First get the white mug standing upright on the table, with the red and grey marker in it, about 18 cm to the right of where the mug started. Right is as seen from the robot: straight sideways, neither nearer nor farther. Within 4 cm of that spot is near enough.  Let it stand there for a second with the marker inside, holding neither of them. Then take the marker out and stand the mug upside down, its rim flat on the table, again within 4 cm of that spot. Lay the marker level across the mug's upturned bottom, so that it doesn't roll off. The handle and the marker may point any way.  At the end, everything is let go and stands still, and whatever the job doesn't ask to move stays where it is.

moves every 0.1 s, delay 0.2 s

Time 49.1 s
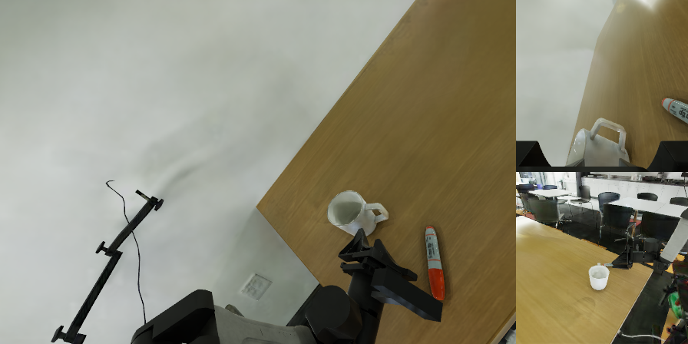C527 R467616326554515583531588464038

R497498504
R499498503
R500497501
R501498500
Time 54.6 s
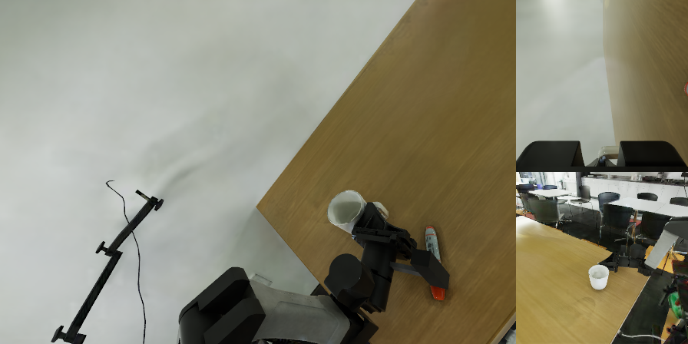C527 R475616342556507583496600495006

R499503499
R499503499
R499503499
R499503499
R498490500498500500494
R497477501497501499494
R492468506494502493494
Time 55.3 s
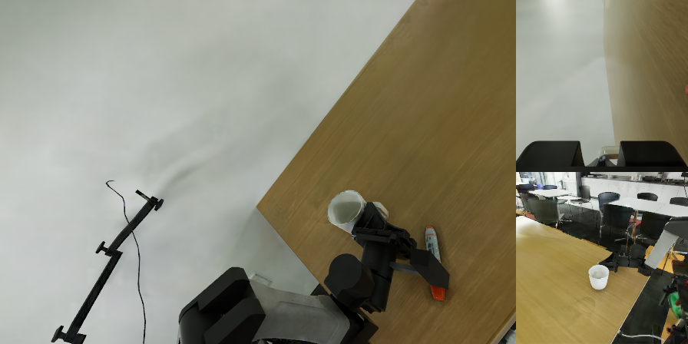C527 R475616342556507583497600494006

R488460513491504486494
R485455518490505481494
R485452520489505479494
R486451520490506478495
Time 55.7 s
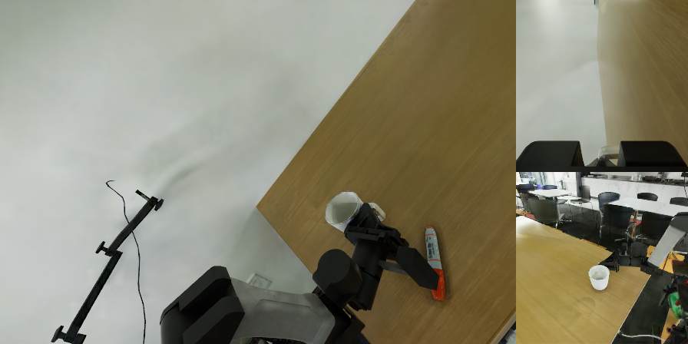C527 R471613344560513579502598483005

R489448518491507478495
R495452512487505473495
R501456506484502468495
R506459502479500462495
